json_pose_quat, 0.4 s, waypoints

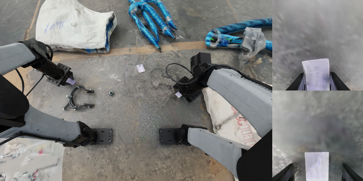R 208 -233 15, 4 1 -100, -75 -66 -4, 58. L 279 358 13, 1 0 -100, 92 -40 1, 30. Camera 57 -4 546, 30 0 -95, 0 -100 0
{"right": {"position": [0.208, -0.233, 0.015], "rotation": [0.012, -0.910, 0.413, -0.015], "gripper": 0.058}, "left": {"position": [0.279, 0.358, 0.013], "rotation": [0.003, 0.837, 0.547, 0.004], "gripper": 0.030}}

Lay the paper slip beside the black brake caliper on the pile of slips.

{"right": {"position": [0.207, -0.232, 0.010], "rotation": [0.020, -0.910, 0.415, -0.015], "gripper": 0.059}, "left": {"position": [0.275, 0.355, 0.009], "rotation": [0.006, 0.837, 0.547, -0.003], "gripper": 0.017}}
